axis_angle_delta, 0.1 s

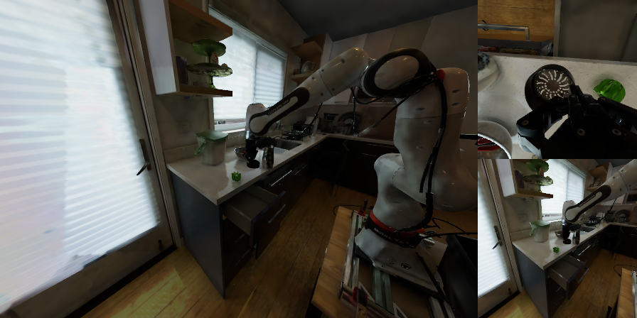R 619 54 91, 9 -5 -99, -5 100 -6, 5. Camera 159 659 413, 63 -69 -36, -74 -68 1

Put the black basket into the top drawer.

position: -2.5 1.4 -0.6; rotation: 0.87 -0.21 0.43 2.0; gripper: 0.0
